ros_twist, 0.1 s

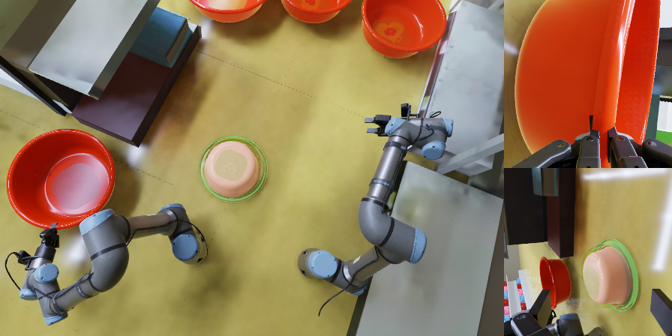R 597 -409 410, 12 88 -47, -7 -46 -88, 87. L 28 919 164, 90 17 -40, 40 8 91, 7. Camera -17 72 1676, 27 -1 -96, 11 -99 4

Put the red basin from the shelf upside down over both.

right_twist: {linear: {x: 0.000, y: 0.000, z: 0.000}, angular: {x: 0.00, y: 0.00, z: 0.00}}
right_gripper: {position: 0.088}
left_twist: {linear: {x: 0.001, y: -0.001, z: 0.059}, angular: {x: 0.00, y: 0.00, z: 0.00}}
left_gripper: {position: 0.000}
